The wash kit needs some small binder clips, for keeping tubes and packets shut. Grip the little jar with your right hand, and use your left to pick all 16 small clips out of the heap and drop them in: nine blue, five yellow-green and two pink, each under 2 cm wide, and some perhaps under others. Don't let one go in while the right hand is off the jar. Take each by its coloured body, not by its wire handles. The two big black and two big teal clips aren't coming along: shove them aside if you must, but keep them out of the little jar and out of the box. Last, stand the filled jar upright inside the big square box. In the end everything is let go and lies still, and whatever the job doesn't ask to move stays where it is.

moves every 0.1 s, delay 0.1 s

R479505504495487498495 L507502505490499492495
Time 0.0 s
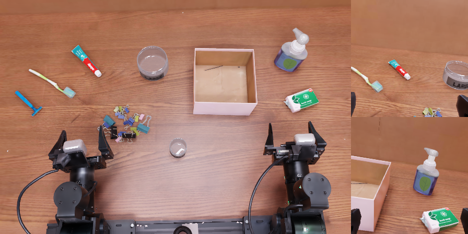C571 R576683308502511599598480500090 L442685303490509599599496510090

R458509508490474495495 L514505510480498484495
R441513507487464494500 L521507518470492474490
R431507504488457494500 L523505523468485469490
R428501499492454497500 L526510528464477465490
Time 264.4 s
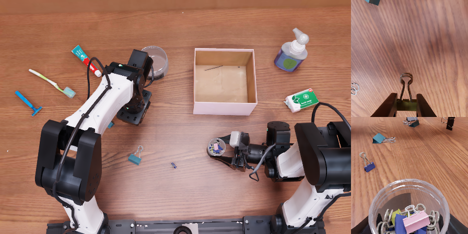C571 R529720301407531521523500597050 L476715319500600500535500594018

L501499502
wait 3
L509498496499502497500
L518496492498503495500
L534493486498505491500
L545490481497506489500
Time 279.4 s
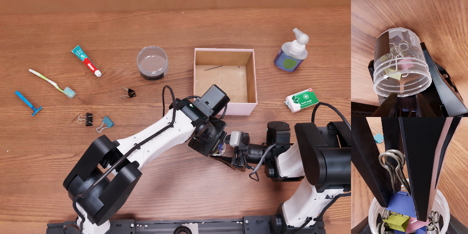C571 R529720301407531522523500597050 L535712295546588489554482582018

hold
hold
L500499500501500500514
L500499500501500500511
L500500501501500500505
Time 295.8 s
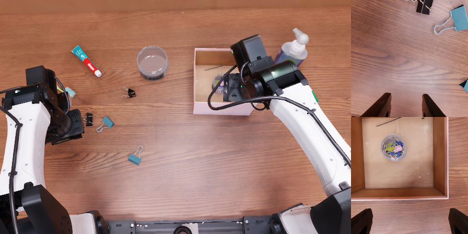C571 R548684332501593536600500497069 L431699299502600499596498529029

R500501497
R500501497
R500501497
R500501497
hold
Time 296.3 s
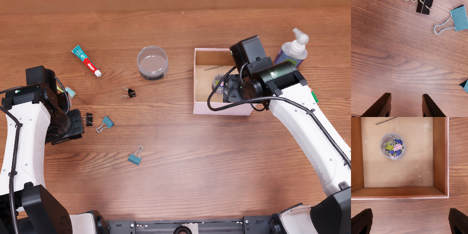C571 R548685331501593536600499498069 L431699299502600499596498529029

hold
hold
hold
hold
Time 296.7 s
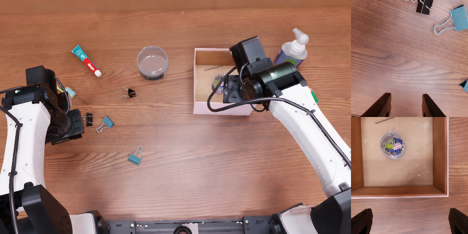C571 R548684331502593536600499498069 L431699299502600499596498529029

hold
hold
hold
hold
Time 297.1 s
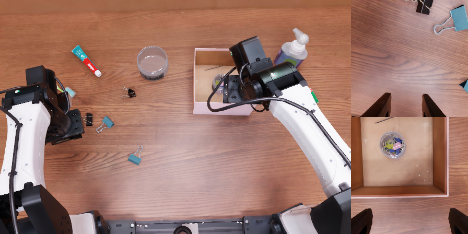C571 R548685331502593536600499498069 L431699299502600499596498529029

hold
hold
hold
hold
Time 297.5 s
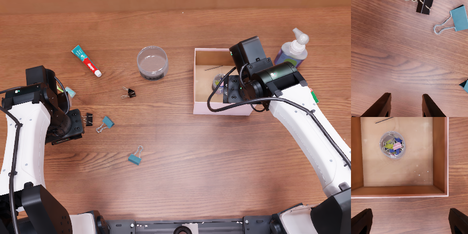C571 R548685331502593536600499498069 L431699299502600499596498529029

hold
hold
hold
hold
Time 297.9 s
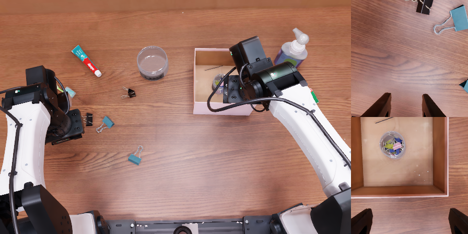C571 R548685331502593536600499498069 L431699299502600499596498529029

done
